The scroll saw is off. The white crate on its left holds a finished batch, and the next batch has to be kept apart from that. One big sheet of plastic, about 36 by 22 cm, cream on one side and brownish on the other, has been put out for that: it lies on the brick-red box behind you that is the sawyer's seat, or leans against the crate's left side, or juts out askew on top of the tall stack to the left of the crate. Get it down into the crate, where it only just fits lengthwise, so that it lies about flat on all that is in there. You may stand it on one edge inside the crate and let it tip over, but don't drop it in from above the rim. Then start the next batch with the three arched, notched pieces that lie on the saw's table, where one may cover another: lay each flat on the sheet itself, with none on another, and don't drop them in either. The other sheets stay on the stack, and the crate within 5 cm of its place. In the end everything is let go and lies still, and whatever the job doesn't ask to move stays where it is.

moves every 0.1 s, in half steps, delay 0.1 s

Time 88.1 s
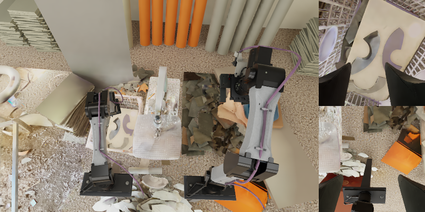C560 R571659351499590543600502497087 L422792410477582553595507530053

done
